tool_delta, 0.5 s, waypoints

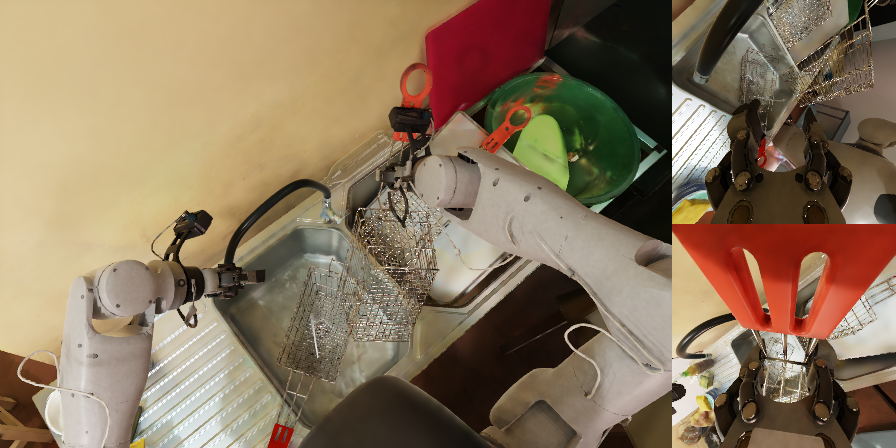R 110 853 480, -31 80 51, 95 28 14, 55. L -157 855 272, 62 73 31, 77 -63 -5, 55. Camera 1305, 0 91 40, 100 0 0

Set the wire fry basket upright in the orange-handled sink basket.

R454414459528516440460 L478521515486486449499
